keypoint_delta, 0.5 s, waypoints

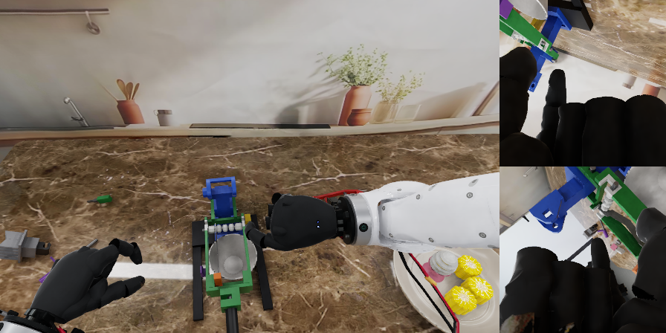R 31 467 284, -49 87 10, 87 50 -5, 41, tips -4 -122 203, 10 -171 195, -25 -133 94, -8 -135 88, 8 -125 80. L -186 473 207, 87 39 32, -33 -3 94, 20, tips -5 135 198, 3 158 188, -23 131 94, -13 128 84, 4 124 76. Camera 625, 0 73 69, 100 0 0

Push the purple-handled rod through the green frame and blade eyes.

R481476479490490509471489437t500500500i500500500l500500500 L349535495402565547443561555t498498501i499503502
